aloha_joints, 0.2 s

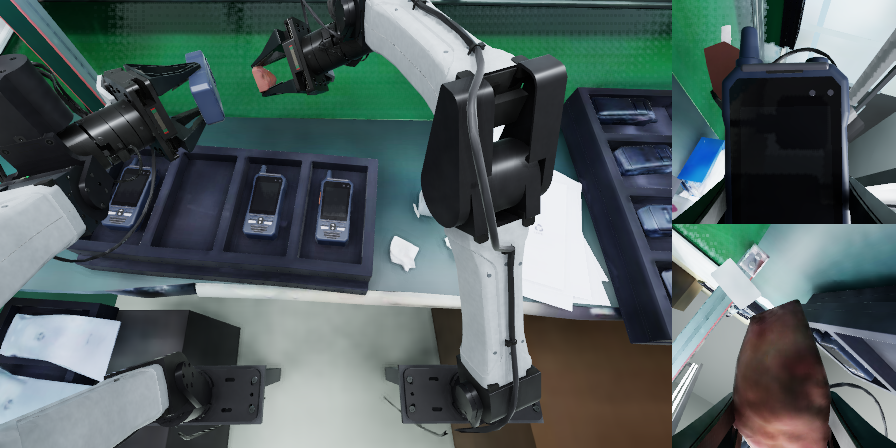R joints 20 136 124 -45 -57 86, 473 109 167, -1 89 -45, -74 -31 -60, 42. L joints 17 79 41 22 57 -91, 383 180 226, 74 -65 -15, 27 9 96, 54. Camera 47 -3 546, 40 -1 -92, 0 -100 1
[0.294, 1.375, 0.716, 0.381, 1.003, -1.581, 0.55, 0.344, 2.378, 2.167, -0.784, -1.003, 1.495, 0.43]

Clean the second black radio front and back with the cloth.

[0.293, 1.374, 0.721, 0.387, 1.002, -1.581, 0.14, 0.351, 2.360, 2.163, -0.768, -1.007, 1.506, 0.00]
